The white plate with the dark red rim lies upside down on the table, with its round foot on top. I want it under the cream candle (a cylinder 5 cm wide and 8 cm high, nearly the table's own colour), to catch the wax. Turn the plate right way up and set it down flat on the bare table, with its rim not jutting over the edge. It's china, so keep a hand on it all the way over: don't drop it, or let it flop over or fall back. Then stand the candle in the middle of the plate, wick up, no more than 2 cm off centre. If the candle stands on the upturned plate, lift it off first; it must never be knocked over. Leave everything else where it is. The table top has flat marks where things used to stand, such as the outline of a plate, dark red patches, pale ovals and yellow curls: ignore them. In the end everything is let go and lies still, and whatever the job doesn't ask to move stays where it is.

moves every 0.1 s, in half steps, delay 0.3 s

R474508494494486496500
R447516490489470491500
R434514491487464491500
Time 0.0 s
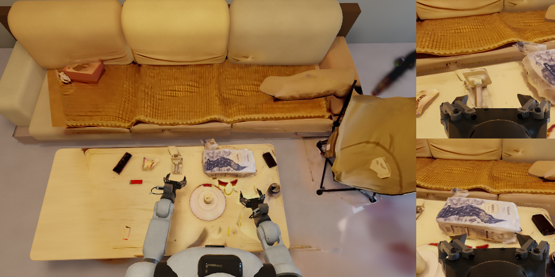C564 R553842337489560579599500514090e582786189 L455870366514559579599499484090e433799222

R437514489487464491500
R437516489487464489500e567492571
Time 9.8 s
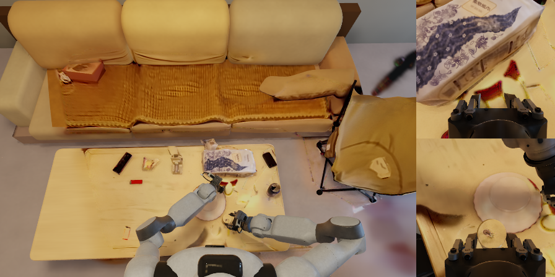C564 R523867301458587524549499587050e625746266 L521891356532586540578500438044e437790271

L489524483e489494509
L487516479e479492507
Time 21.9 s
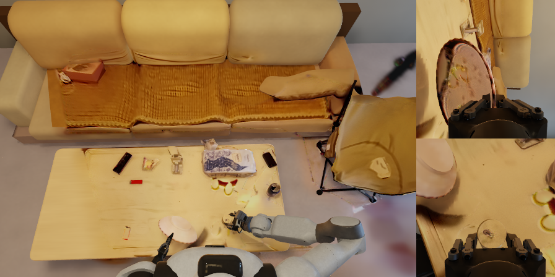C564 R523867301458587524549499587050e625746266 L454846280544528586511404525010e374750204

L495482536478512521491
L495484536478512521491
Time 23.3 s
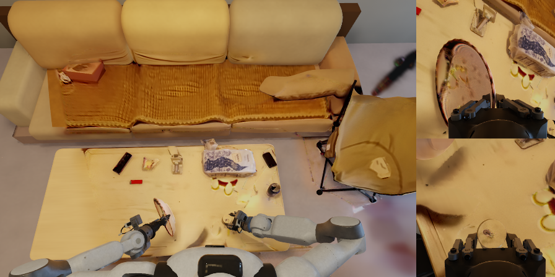C564 R523867301458587524549499587050e625746266 L449840301536580548585450518010e361723231

L492506497540584555492
L496502500540586553492
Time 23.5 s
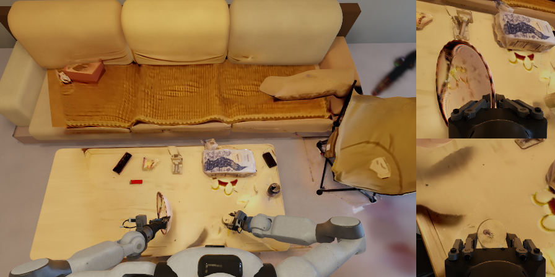C564 R523867301458587524549499587050e625746266 L449841300536580548593468482009e361723231

L496502500540586553492
L492502501540586555492
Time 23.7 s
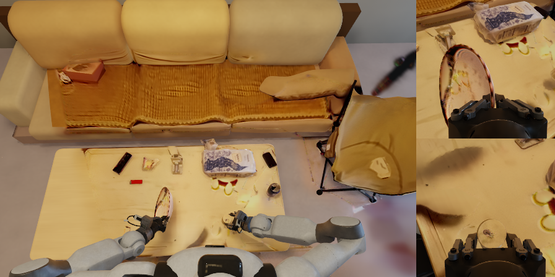C564 R523867301458587524549499587050e625746266 L448842299536580548586493449009e361723231

L492502501540586555492
L494502504540584553492
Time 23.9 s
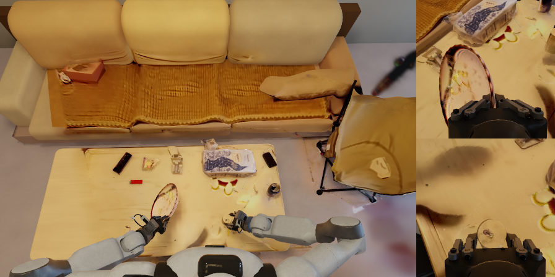C564 R523867301458587524549499587050e625746266 L448842299536579549563517425009e361723231

L495528508530562530492
L493554510517536509492
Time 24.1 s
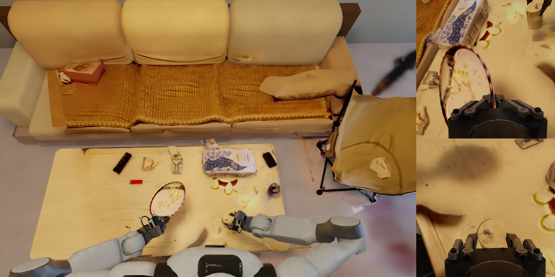C564 R523867301458587524549499587050e625746266 L447843299536580548530539413009e361722232

L485570511514530505492
L487570511514530505492
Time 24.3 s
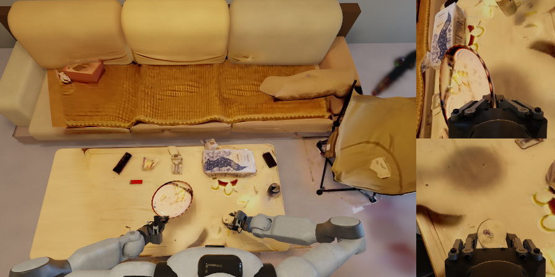C564 R523867301458587524549499587050e625746266 L447843299538579548497553416009e361723232

L489570513514530505492
L489572513512532505492
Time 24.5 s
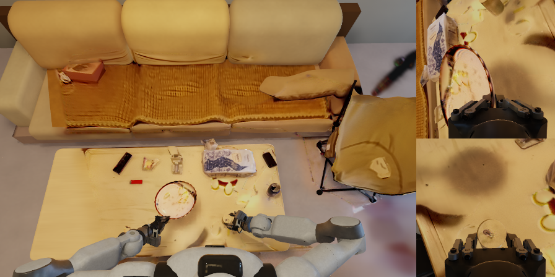C564 R523867301458587524549499587050e625746266 L447849300542577547484558420009e362727231

L491570513514532503492
L489568513514530503492e523564494
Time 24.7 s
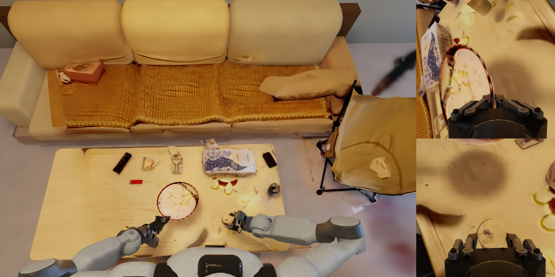C564 R523867301458587524549499587050e625746266 L446856301547576546473561426009e363733231

L491570509514530503492
L491566513514528503492
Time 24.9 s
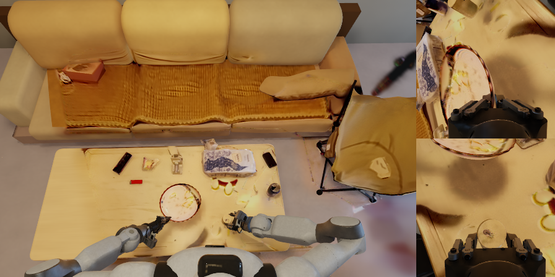C564 R523867301458587524549499587050e625746266 L446863301551575542463564433009e365739230

L493540514508516501492
L495534510508514501492
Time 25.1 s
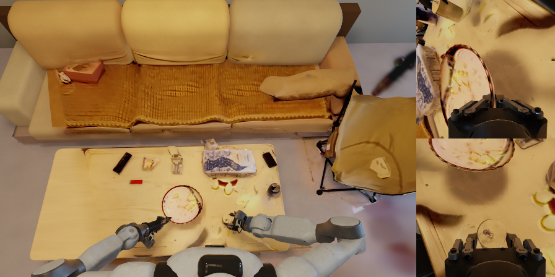C564 R523867301458587524549499587050e625746266 L446870302555574539454566441009e367745230

L502534506510518499492
L502538502506516498492
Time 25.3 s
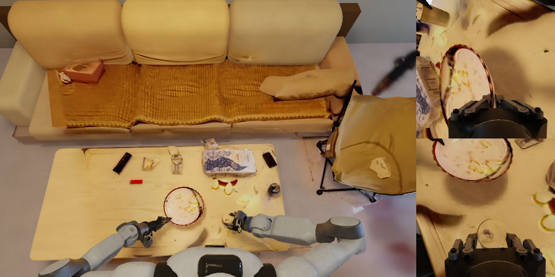C564 R523867301458587524549499587050e625746266 L445876303558573536447567448009e369750230

L498526504504510500492
L499518508504504498492
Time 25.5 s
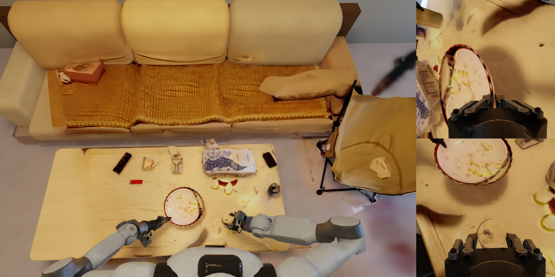C564 R523867301458587524549499587050e625746266 L445879303560572535444569454009e370753231

L504514504502502496492
L504516500502502498492
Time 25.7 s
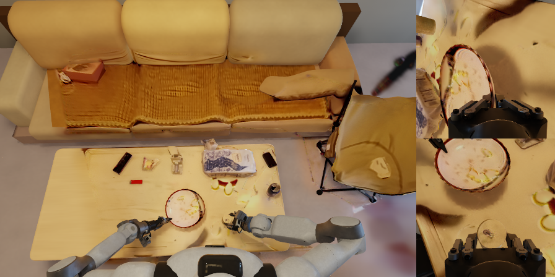C564 R523867301458587524549499587050e625746266 L444883303561572532441569458009e372756232

L504514502
L506510504502502496492
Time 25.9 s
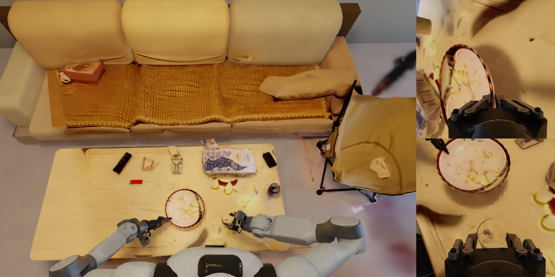C564 R523867301458587524549499587050e625746266 L444885304562572532440569460009e373758233

L506510502
L502512502502502498492
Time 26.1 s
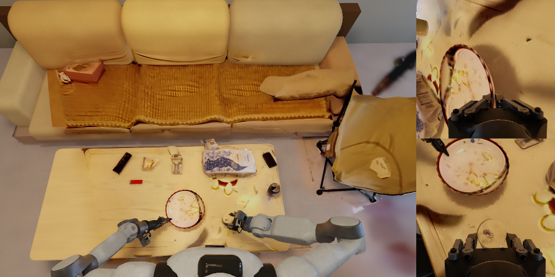C564 R523867301458587524549499587050e625746266 L444887304562572532439569461009e374759233

L504506502
L506500502
